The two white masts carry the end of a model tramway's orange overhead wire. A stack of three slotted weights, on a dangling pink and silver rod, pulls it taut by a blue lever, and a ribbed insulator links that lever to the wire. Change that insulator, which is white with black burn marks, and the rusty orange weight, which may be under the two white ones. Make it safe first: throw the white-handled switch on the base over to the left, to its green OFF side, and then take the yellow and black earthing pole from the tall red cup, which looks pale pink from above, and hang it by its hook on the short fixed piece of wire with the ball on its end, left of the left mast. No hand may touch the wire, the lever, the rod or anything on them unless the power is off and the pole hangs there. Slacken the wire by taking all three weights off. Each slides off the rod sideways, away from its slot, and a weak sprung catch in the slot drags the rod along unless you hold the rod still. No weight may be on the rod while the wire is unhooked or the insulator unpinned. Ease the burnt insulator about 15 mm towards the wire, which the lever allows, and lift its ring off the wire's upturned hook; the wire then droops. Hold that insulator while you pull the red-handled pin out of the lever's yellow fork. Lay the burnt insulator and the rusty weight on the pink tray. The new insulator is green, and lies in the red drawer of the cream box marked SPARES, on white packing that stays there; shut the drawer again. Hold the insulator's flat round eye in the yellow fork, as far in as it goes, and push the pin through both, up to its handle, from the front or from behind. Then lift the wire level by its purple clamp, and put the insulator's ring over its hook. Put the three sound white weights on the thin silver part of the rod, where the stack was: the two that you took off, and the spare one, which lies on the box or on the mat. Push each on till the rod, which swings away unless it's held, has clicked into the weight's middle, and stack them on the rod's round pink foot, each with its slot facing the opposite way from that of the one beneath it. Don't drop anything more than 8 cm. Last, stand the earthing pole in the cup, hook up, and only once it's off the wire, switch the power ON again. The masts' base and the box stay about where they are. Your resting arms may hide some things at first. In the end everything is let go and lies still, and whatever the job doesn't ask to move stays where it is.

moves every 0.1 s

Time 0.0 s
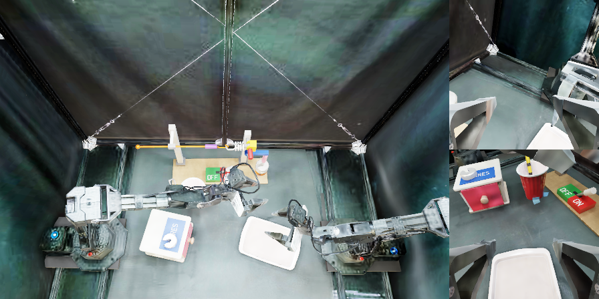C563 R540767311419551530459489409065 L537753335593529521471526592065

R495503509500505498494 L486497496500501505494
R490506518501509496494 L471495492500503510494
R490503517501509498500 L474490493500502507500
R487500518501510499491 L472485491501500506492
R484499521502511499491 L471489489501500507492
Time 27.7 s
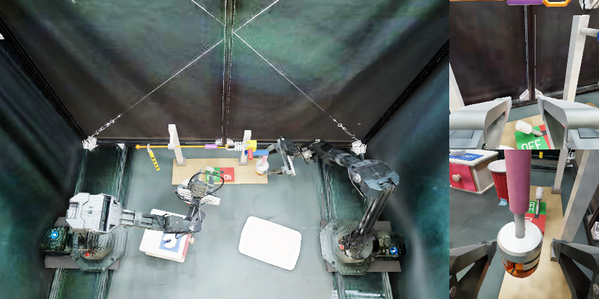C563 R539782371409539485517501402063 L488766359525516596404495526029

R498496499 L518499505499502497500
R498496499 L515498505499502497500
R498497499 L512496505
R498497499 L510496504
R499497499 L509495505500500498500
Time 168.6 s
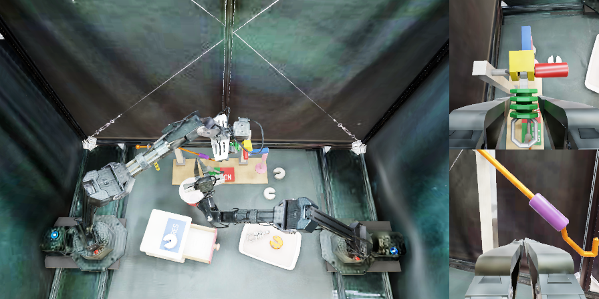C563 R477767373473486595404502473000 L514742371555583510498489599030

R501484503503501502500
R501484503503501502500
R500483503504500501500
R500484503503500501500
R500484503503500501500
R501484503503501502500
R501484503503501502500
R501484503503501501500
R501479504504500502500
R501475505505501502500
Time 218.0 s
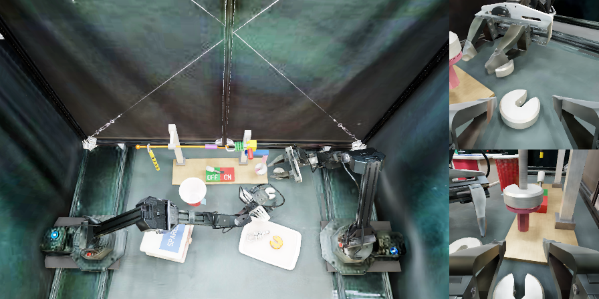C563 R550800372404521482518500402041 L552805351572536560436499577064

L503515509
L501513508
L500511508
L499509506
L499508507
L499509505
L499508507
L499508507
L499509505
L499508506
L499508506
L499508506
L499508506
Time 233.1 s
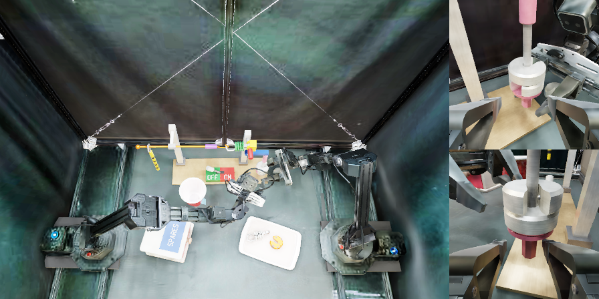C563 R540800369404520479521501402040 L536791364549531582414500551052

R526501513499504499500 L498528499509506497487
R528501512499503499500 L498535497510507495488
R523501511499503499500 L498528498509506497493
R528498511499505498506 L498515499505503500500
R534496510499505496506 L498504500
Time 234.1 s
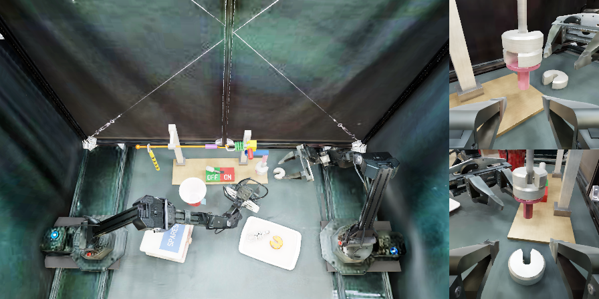C563 R562797372406530484517501402057 L536800363556520580418498557040

R519501508499505496508 L499501501
R518501508499505496508 L499501501
R519501508500506496505 L499501501
R517501508500505497500
R516501508499505498500
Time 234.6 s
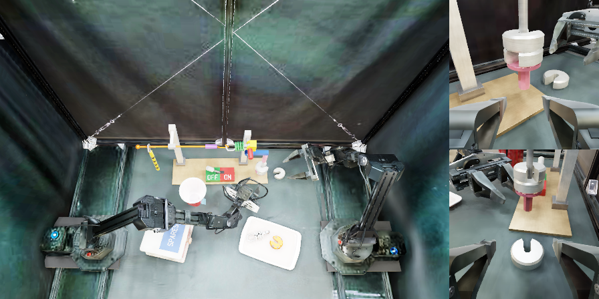C563 R566797373407535485516502401065 L536801363556520581418498557040

R515502507499505498500
R515501507499505497500
R514501507499505497500
R512501507499505498500
R509502506498505499500
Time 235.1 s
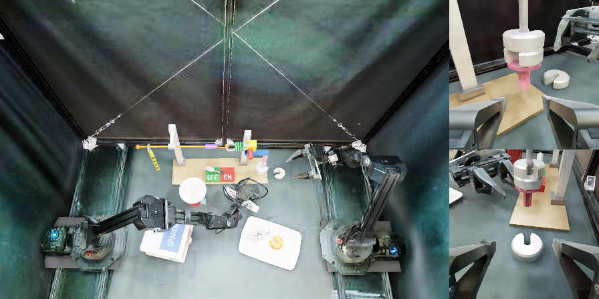C563 R569796373408537487515502401065 L536801363556520581418498557040

R508503507498505500500
R507503507499504500500
R507502507499504500500
R507503506499504500500
R507503506498504500500
R507503506498504500500
R507503506498504500500
R507503506498504500500
R507503506498504500500
R507503506498504500500
R507503506498504500500
R507503506498504500500
R507503506499504499500
R506503505499504500500
R503502503
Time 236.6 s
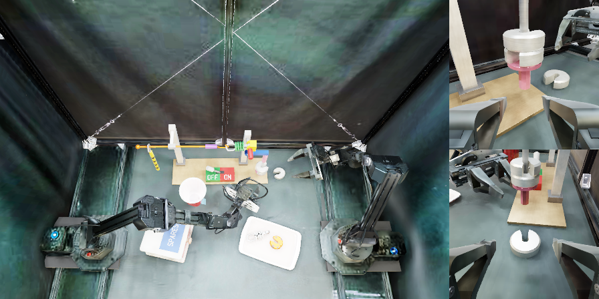C563 R571796374408537489513501401065 L536801363555520581418498557040

R502502503
R502502502
R502502502
R502502502
R502502502
R502502502
R501502501
R500502500
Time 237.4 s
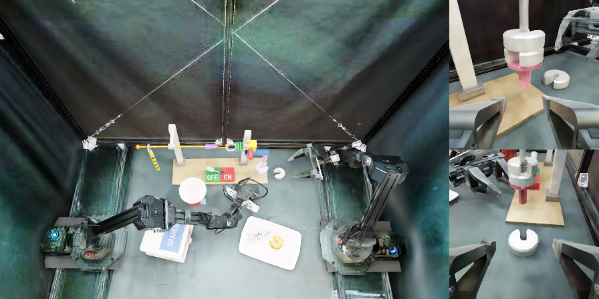C563 R571797375408537490511501401065 L536801363555520581418498557040

hold
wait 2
R492507499
R485513499
R480516497
R478514495
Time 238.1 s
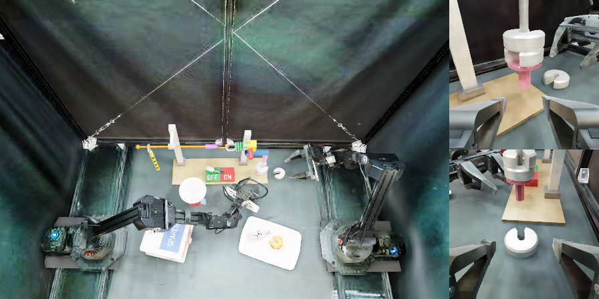C563 R567801375407537491510501400065 L536801363555520581418498557040

R481512495
R487508497
R490507497500498500500
R491506498
R491506497
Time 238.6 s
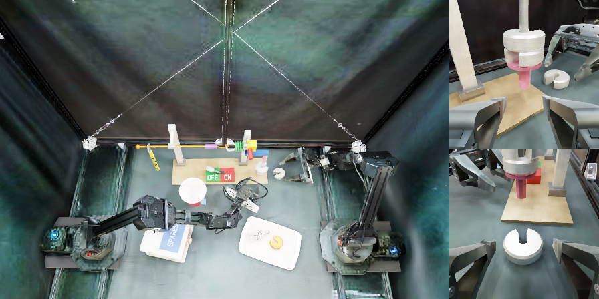C563 R563805374408537490510500401065 L536801363555520581418498557040

R492505498
R492505499
R492505499
R492506499
R493504499
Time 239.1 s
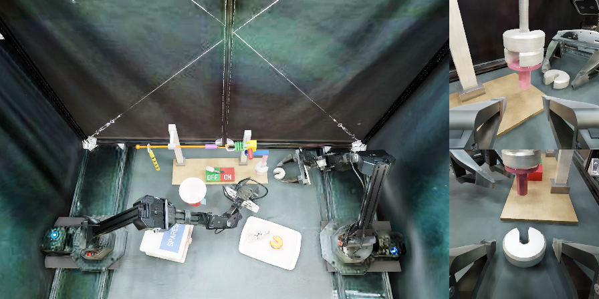C563 R561807373408537490510499401065 L536801363555520581418498557040

R495501500
R496499501
R497499501
R497499500
R497499501
R497499501
R497499501
R496499500
R497499501
R497499501
R496499500
R496498500
R497498501
R497499501
R497499501
R496498500
R496498500
R497499501
R497499501
R496498500
R496498500
R497499501
R497499501
R497499501
R497498501
R496499500501498500472 L504500507
R497499500501499500472 L508500513
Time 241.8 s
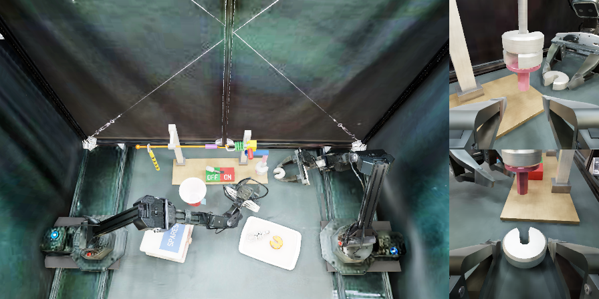C563 R561808373408537490511499401052 L537800364556520581418499557040

R498498501501499500483 L510501518
R498499501501499500488 L510502520
R498499501501499500488 L511502520
R498498501501499500488 L512502518
R498486501 L508502511
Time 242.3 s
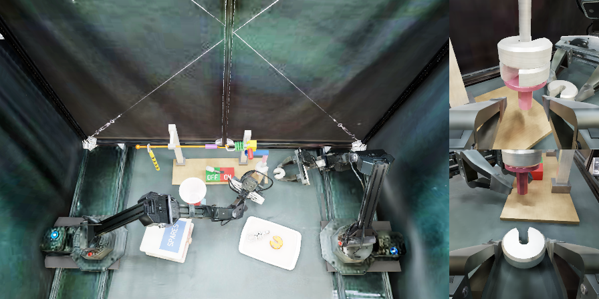C563 R561808373408537490511499401049 L541800372555520581418499557040

R498474501 L504502505
R495461502502496500490
R492455502501493501490
R492464502502493501490
R491463503503491501490
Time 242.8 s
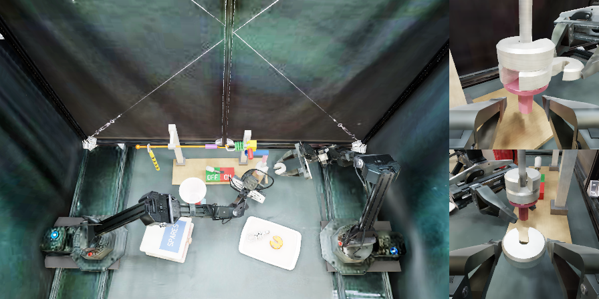C563 R559795374408537484516498401049 L542801373555520581418499557040

R490462503502491501490
R490462503503491501490
R491467502503491501490
R494477502503494500490
R492481502503495500490
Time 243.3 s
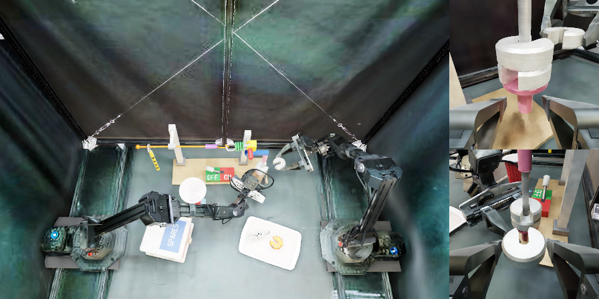C563 R557784374410537475526498403049 L542801373556520581418499557040

R489483502502495500490
R487483501502495501490
R489485501502495501490
R491486501502496500490
R492487501502497500490
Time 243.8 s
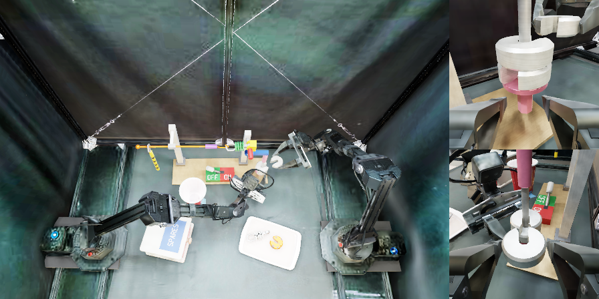C563 R553781374412537470532498405049 L542801373556520581418499557040

R491487501503496500490
R491486501503496501490
R493487502503497501490
R495490502
R496492502
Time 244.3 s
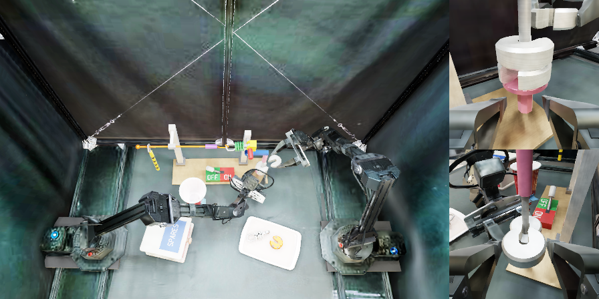C563 R552779374413537467535499406049 L542801373556520581418499557040

R497492502
R497493502
R496492502
R496492502
R497493501
R497493502
R497493502
R497493502
R497493502
R497493502
R497494501
R498495501
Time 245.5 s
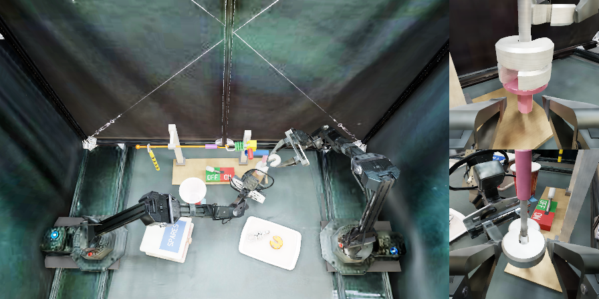C563 R551778374413537467535500406049 L542801373556520581418499557040

R499497500
R500497500
R500497500
R500498500
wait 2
L500499500501500500466
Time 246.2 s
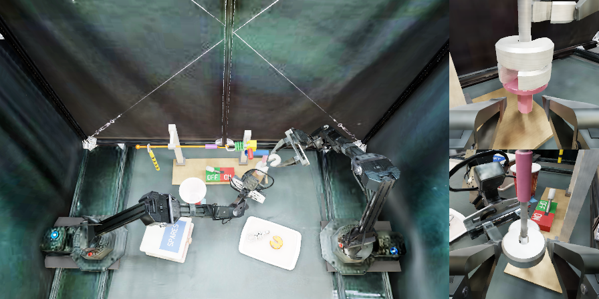C563 R551777374413537467535500406049 L542801373556520581418499557033

L500499500501500500466
L500499500500500500479
L499500500500500500490
L499501500500500500490
L500499500500500500490
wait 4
R492501498
R483501494
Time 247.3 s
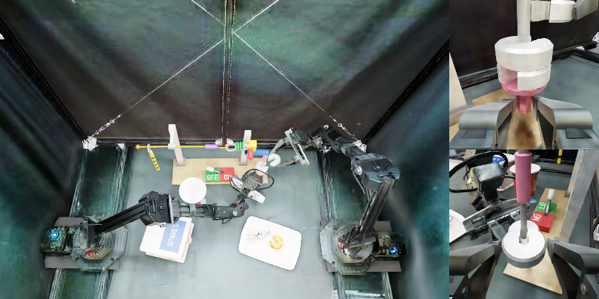C563 R550777374413537468535501406049 L542801373556520581418498557017

R481501493
R483501493
R487502494
R488502494
R489502493
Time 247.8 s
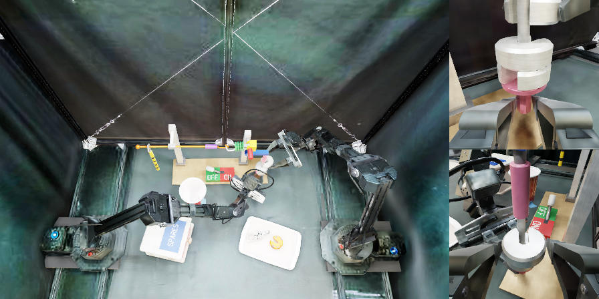C563 R543777372413537468536501407050 L542801373555520581418498557017

R490502493
R491502495
R490502495
R491502496 L501500498
R490502496
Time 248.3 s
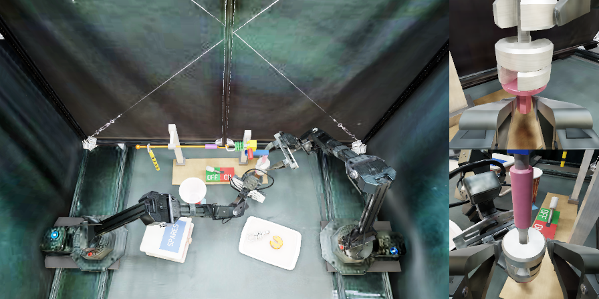C563 R540777370413538467536501407050 L542801373555520581418498557017

R494501497
R497502499
R498501499
R498501499
R498502499
R498502499
R498501499
R498501499
R498501499
R498501499
R498501499
R498502499
R498502499
R498505499
R499509499
R499511499
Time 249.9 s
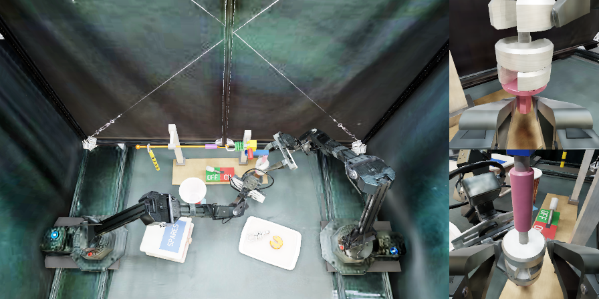C563 R539778370413537467536501407049 L542801373555520581418498557017

R499515499
R499513499
R499510499
R499507499499501499517
R499507499499501499517
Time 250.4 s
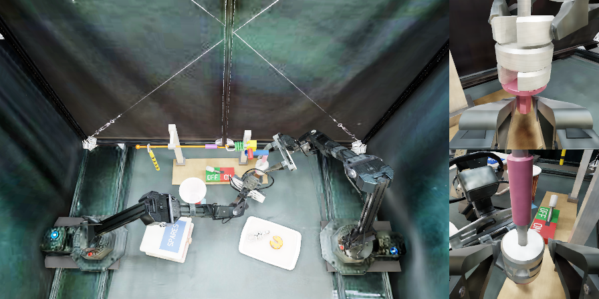C563 R539779371413537468535501406058 L542801373555520581418498557017

R500506498499500500512
R501506497
R502506497
R502507497
R502507497
R502507497
R502507497
R512505501 L500500500500500500524
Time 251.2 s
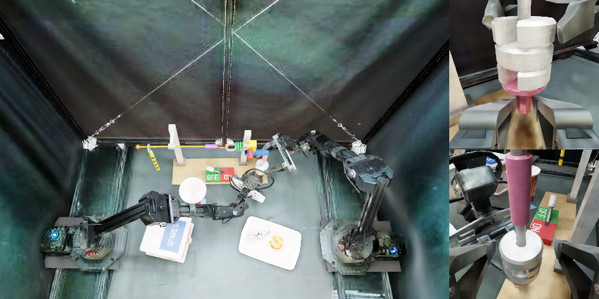C563 R539780370413537468535501406065 L542801373555520581418498557019

R522502506 L500500500500500500524
R531499511 L500500500500500500518
R534497515
R526483515502505497500 L494500492
R518470515505509496500 L489500484
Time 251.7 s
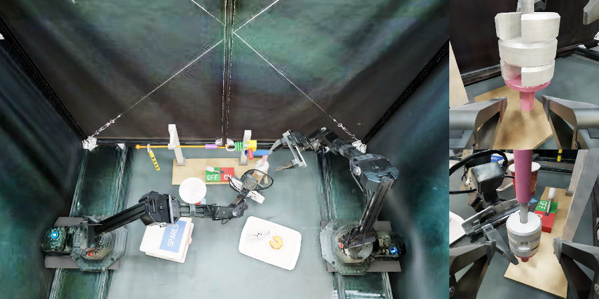C563 R549777374413538470533500405065 L540802372555521581417498556040

R510470512506508497500 L490497484
R505468507506509497500 L492489483
R501465503505511496500 L490488484
R499460501506512495500 L488489485
R493455493507515496500 L485473481503497499500
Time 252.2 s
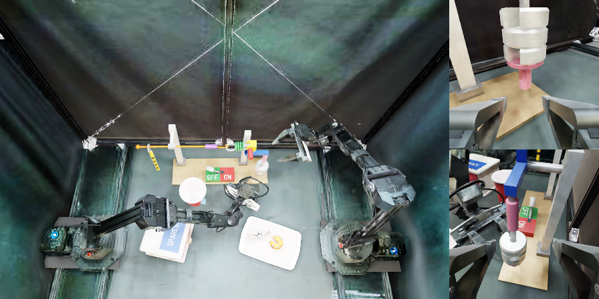C563 R550761376412545487517506402065 L536802364555521581417498556040

R486451486507517496500 L482458478505495499500
R478451475507518498500 L475446477505493499500
R473454468506519500500 L467444479505491499500
R474469467503516502500 L463452486504490499500
R478482469501514503500 L463462492503490500500
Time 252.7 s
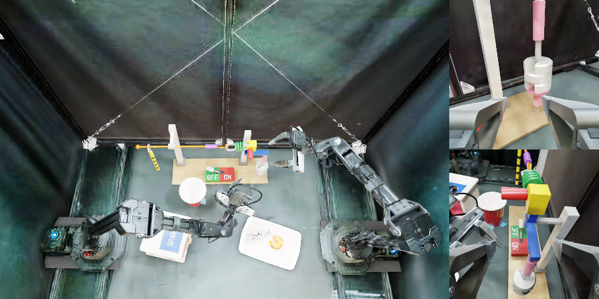C563 R540742364412546513492513401065 L524782355546514588412496547040

R482491475499513503500 L466471496502492500500
R488496484499509502500 L475480498502494501500
R490502488498507501500 L477485499501495501500
R493507492497507500500 L479487499501496501500
R493509493497506500500 L480488500501496500500
